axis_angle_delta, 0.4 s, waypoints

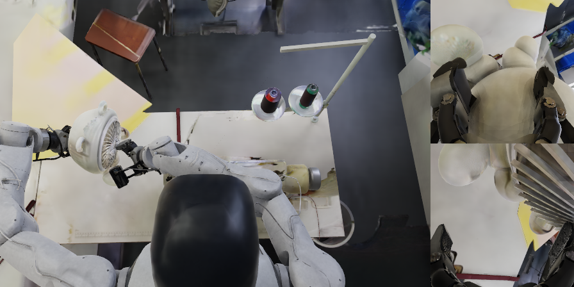R 406 283 174, 14 68 -72, 76 39 52, 120. L 474 446 181, 22 -54 -81, 89 -22 39, 73. Camera 62 -28 1394, 31 0 -95, -2 -100 0

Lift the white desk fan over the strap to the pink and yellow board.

right position: 1.3 -0.9 -0.5; rotation: -0.54 -0.40 -0.74 2.7; gripper: 12.0
left position: 0.7 -1.1 0.5; rotation: -0.58 -0.61 -0.54 1.8; gripper: 7.1
